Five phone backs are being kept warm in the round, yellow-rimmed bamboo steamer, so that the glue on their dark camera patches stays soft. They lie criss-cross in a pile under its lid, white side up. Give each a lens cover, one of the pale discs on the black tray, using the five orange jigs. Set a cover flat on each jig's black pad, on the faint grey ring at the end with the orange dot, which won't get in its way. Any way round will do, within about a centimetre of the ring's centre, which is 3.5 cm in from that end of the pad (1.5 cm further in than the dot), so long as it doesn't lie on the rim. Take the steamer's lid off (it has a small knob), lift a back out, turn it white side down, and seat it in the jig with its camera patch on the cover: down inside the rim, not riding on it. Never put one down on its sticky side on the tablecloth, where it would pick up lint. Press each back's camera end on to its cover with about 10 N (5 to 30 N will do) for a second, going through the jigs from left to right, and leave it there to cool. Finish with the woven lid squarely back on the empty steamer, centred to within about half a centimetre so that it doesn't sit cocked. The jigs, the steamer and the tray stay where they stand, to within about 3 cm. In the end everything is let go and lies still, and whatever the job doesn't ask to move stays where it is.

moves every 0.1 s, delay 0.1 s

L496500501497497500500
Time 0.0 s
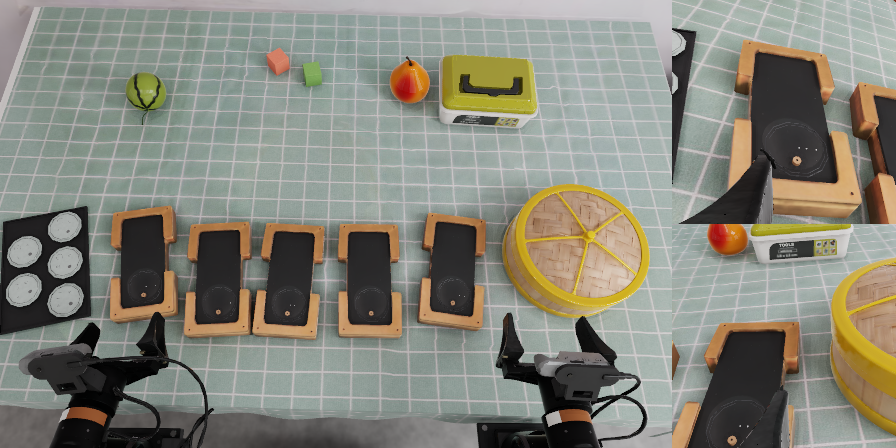C567 R575685292503530595600502496100 L424688292501541591596475510100

L491499502493494500500
L484498505489491499500
L481496508486488498500
L477498511484486497472
L474499512484485498472
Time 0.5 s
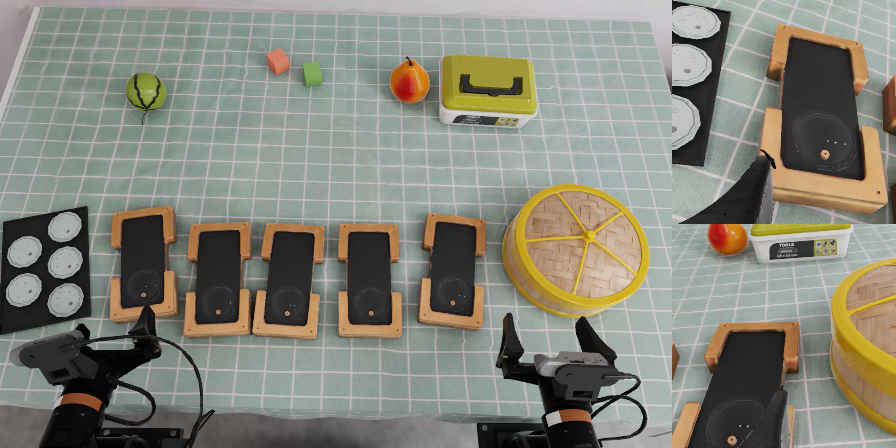C567 R575685292503530595600502496100 L418688294491555583594477526088

L472502514483484498485
L470504515483484498500
L468508516483483497500
L467511516483483497500
L466515516484484497500
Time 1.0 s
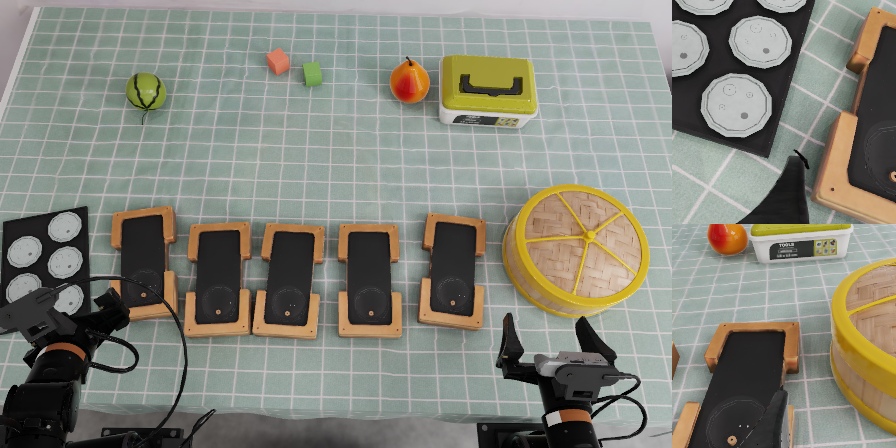C567 R575685292503530595600502496100 L406691300476574563585484551073

L466518515484484497500
L467521513485485498500
L470520511487487498500
L477516508491490498500
L481515505492492498500
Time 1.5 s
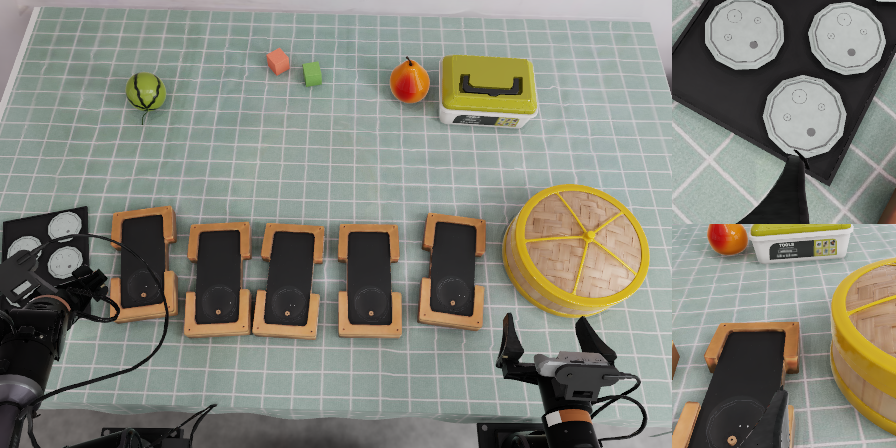C567 R575685292503530595600502496100 L394699304469586541573494568073

L484512504494493499500
L486512504494494499500
L488510503495495499500
L490508502496496499500
L491507501497496500500
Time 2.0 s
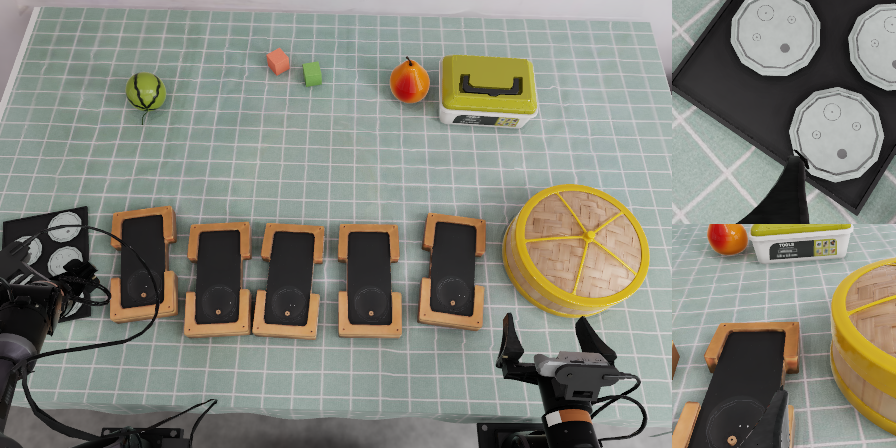C567 R575685292503530595600502496100 L389703306468589533568498573073

L492507501497497500500
L492507501497497500500
L492506501497497499500
L493505502498497499500
L495503501
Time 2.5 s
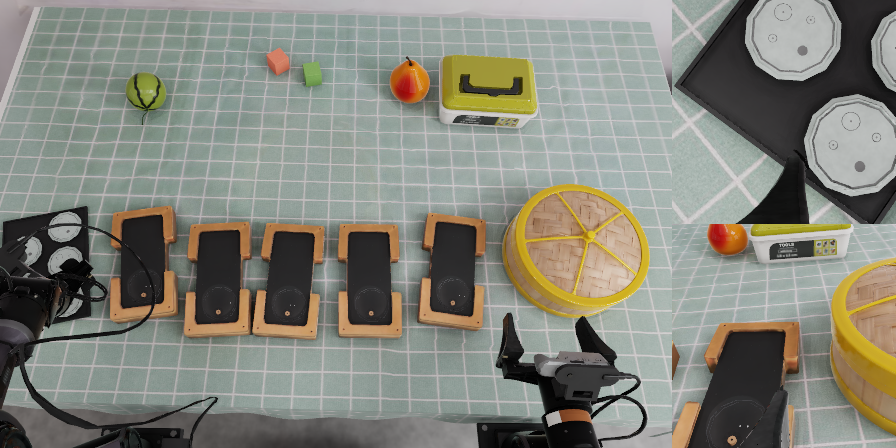C567 R575685292503530595600502496100 L387706306467590529565500576073

L497502501
L498501501
L499501501
hold
hold
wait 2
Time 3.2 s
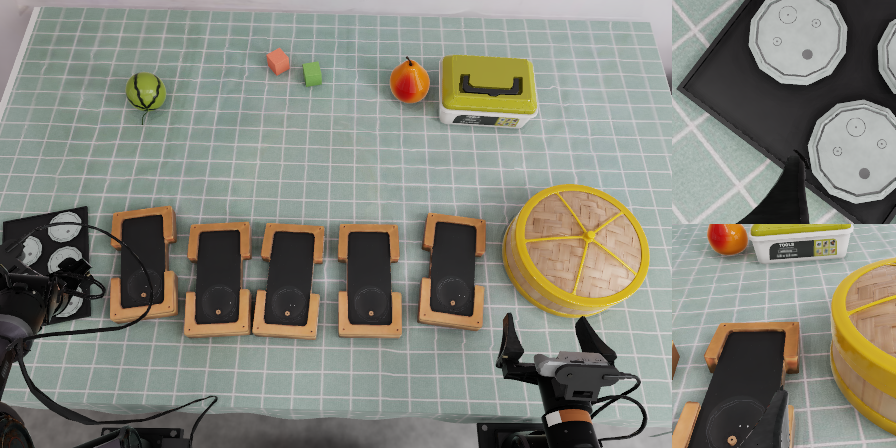C567 R575685292503530595600502496100 L386706306467590528565500576073

hold
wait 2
L498506501
L496513502
L495516504
L496516505
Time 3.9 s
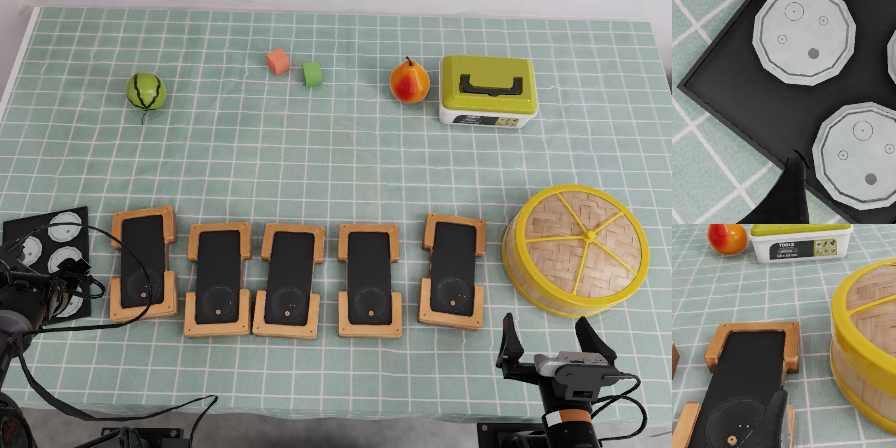C567 R575685292503530595600502496100 L385709307467590527563501578073

L498514503
L500512501
L501510500
L501509499
L501508499
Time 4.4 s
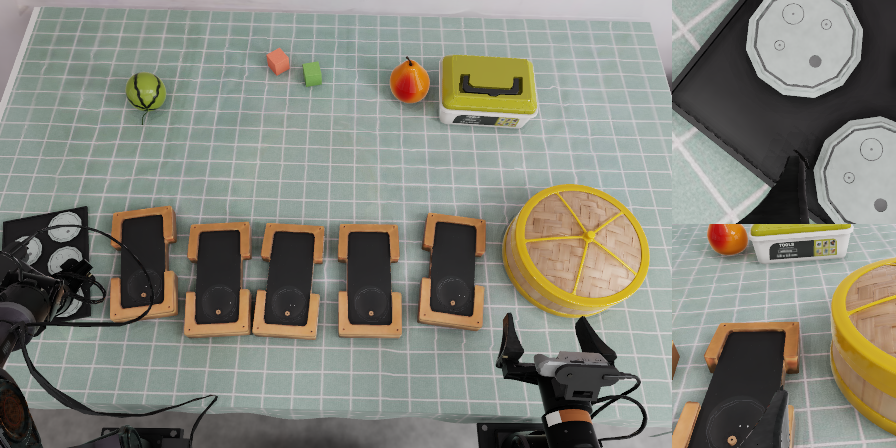C567 R575685292503530595600502496100 L384713308466590527563500577073

L502508499
L502508499
L503508499
L503507499
L503505499
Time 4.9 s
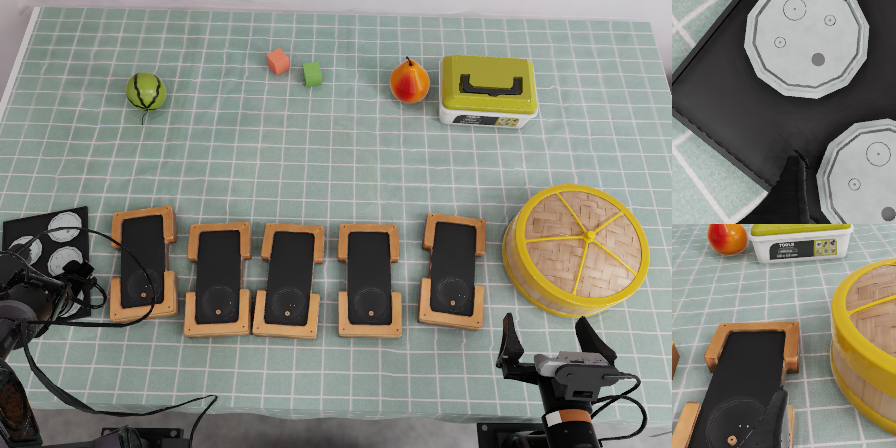C567 R575685292503530595600502496100 L383715308466590527563500578073

L503504499
L503503499
L503503498
L503503498
L503502499
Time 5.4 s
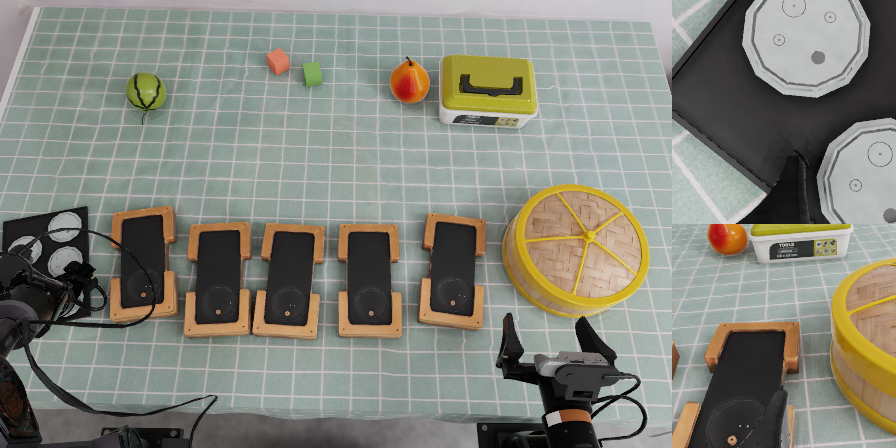C567 R575685292503530595600502496100 L384716308467590527564500577073

L502501499500501501468
L501500500501500501468
L500500500501500501481
L501500501500501500488
L501499501500501500488
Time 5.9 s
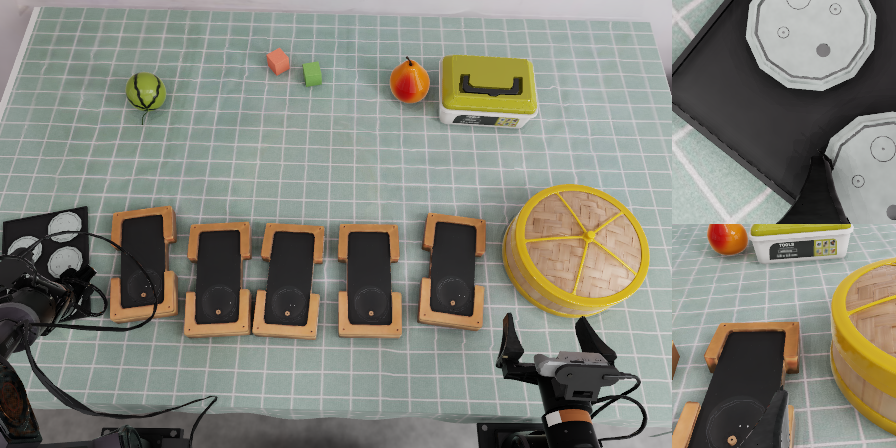C567 R575685292503530595600502496100 L384717307466590527564500577053

L501499501500500500488
hold
hold
hold
hold
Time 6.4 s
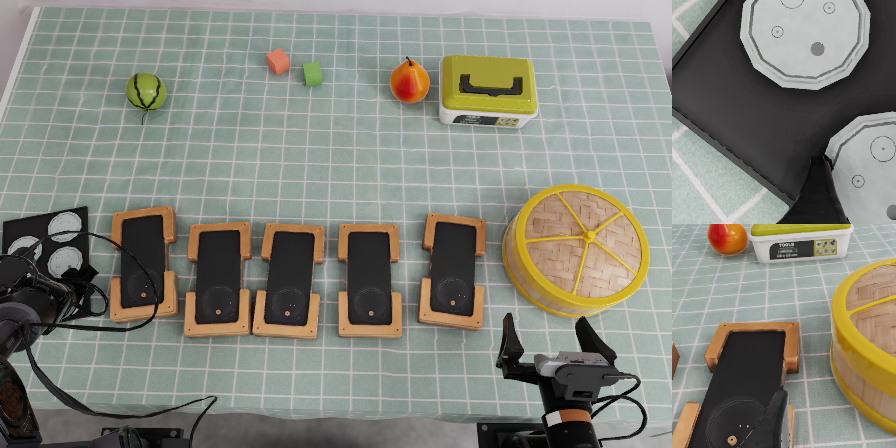C567 R575685292503530595600502496100 L384717307466590528564501576053

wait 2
R502496502496502500500 L499494501
R505491503493503500500 L499489501
R509484508488505500500 L500478501
R512479511485507499500 L500469500
R516479518483508499500 L512470500500505500490
R518481522482509499500 L524475500500509500490
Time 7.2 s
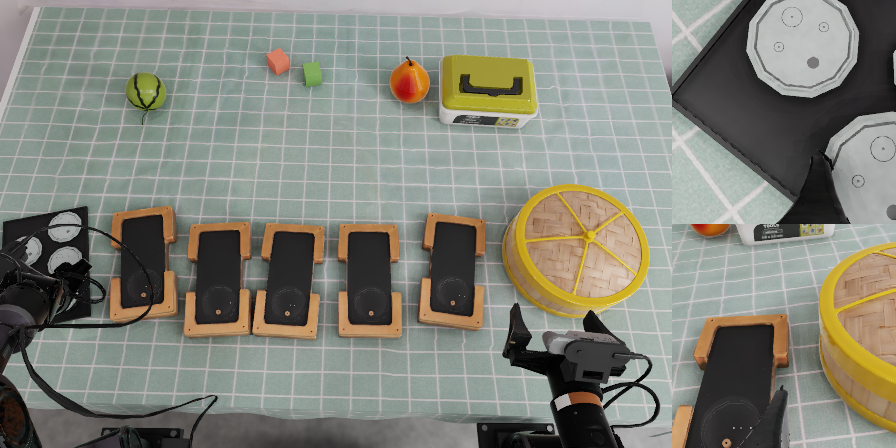C567 R578679295509546588599502489100 L385709307466590528564500577053

R520486527481509500460 L535485500500512500490
R522490530481509501460 L539492501500513501490
R524495532482508502460 L542498499499513501490
R523499532483507502475 L542500497499512500490
R523504532484506503488 L540499497499512501490
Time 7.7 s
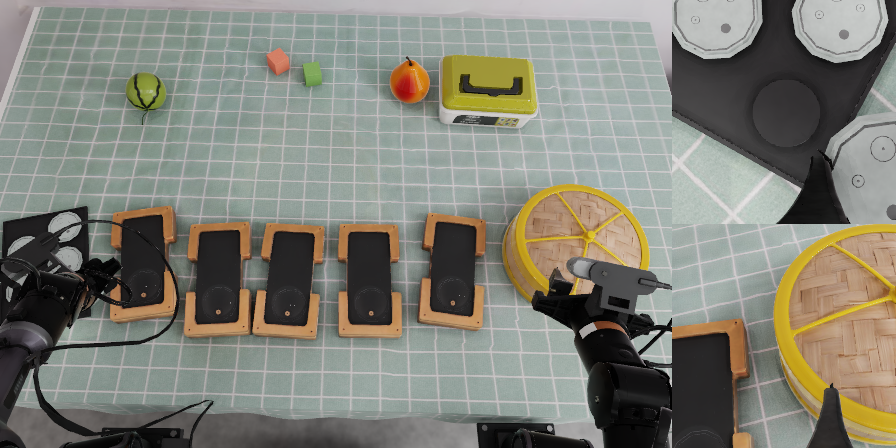C567 R587675307517568571597500476046 L401705309472590534577500564053

R523507531484506503500 L540499497500512501490
R524510530485505503500 L539499498500512501490
R524512529486505504500 L539500498500512501490
R523515526488505504500 L539500498500513501490
R522516524489505503500 L539500498500513501490
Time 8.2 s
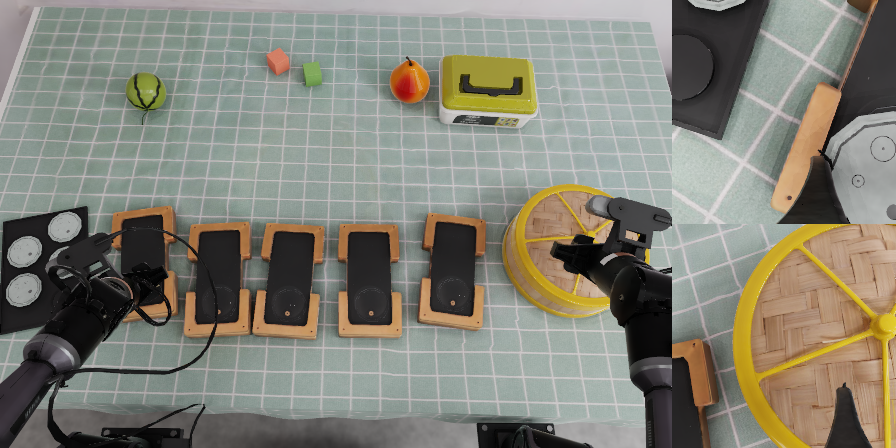C567 R596680320518583553595500468043 L419704309479590538587499549053

R519514518491503503500 L539499498500513502490
R516512514493503502500 L538499499500512502490
R510506508496502501500 L538499500500512502490
R505502504 L539499502500512501490
R503500502 L540500502500512501490
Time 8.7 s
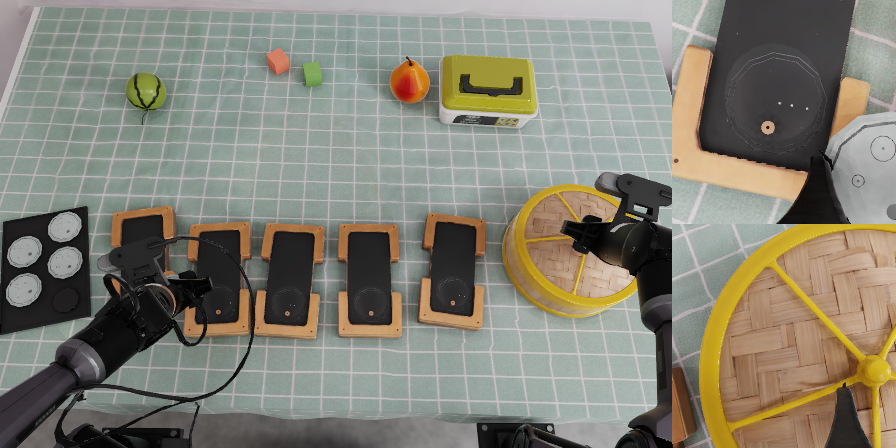C567 R601685325517588545594499465043 L437704308487590542595499531053

R503499501 L540500502500512501490
R503499501 L540500502500513502490
R503499501 L540500503500513502490
L540500503500513502490
L540500503500513502490
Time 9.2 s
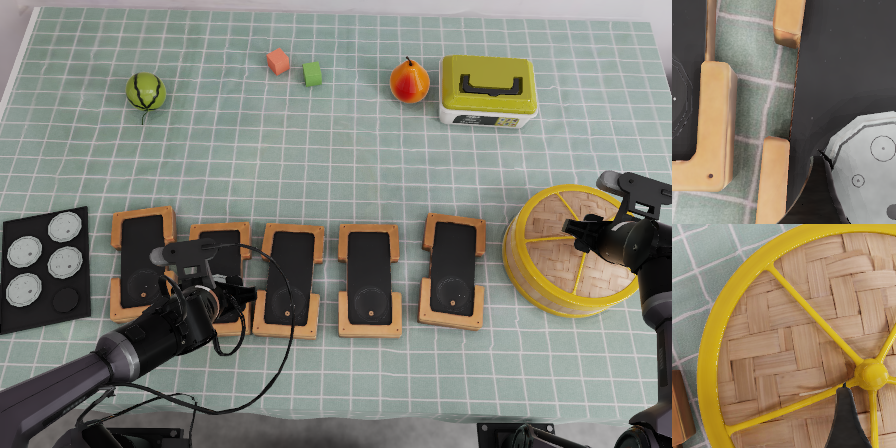C567 R602685325517588544594499465043 L455704309495590543599499513053

L540500502500513502490
L540500502500513502490
L540500502500513502490
L541501502500514502490
L541501501500514502490
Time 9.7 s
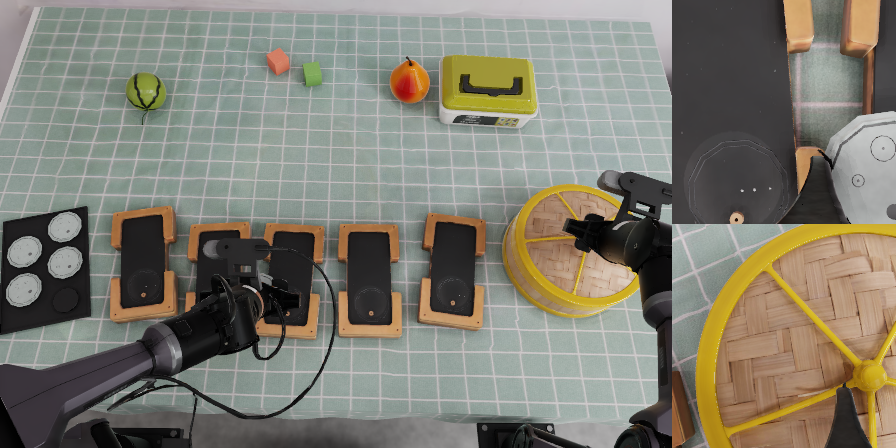C567 R602685325517588544594499465043 L472703309503590544600499495053

L541501501500514501490
L541501501500513501490
L542501501500514501490
L542501501500514501490
L543501501500514501490
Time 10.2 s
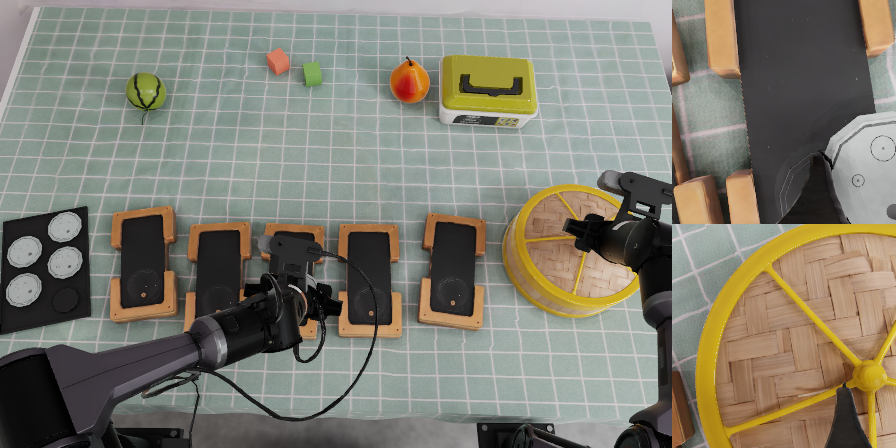C567 R602685325517588544594499465043 L490703309510590543597500477053

L543501501500514501490
L543501501500514501490
L542501501500514501490
L542501501500514501490
L541502500500514502490
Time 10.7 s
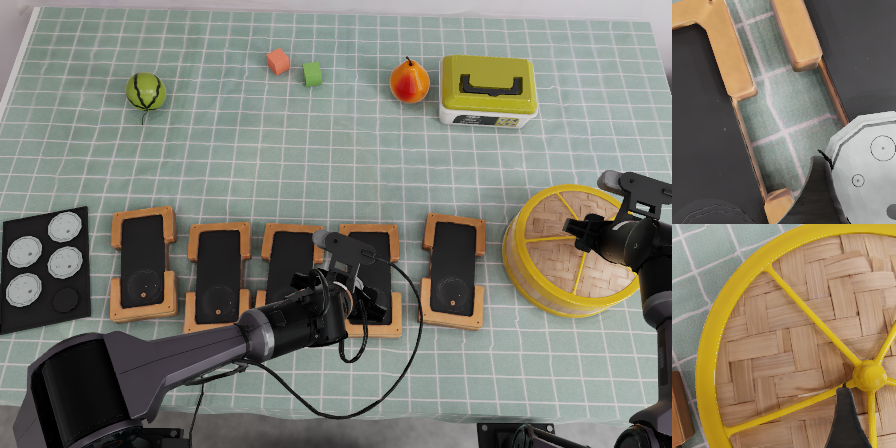C567 R602685325517588544594499465043 L508704310518590540591500460053

L541502500500514502490
L541502500500514502490
L541501500500514501490
L542501500500514501490
L542501500500514501490
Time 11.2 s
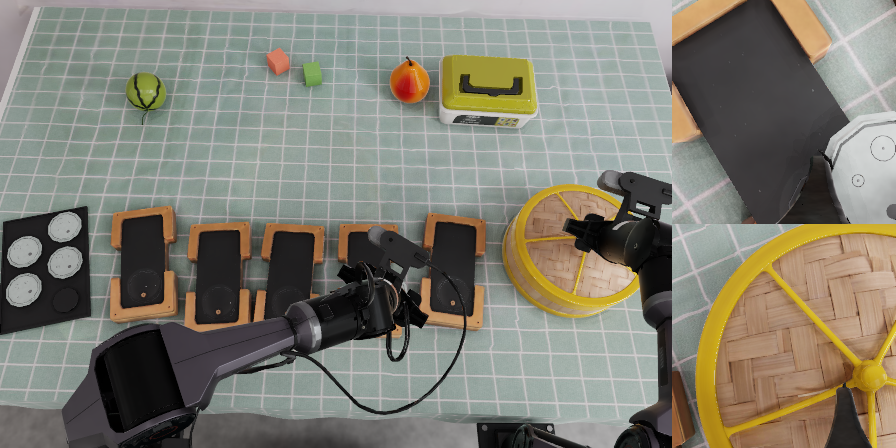C567 R602685325517588544594499465043 L526704310524590536582500443053

L541501500500514501490
L537502500500513501490
L527502500500510501490
L522502500500508501490
L519501500500507501490
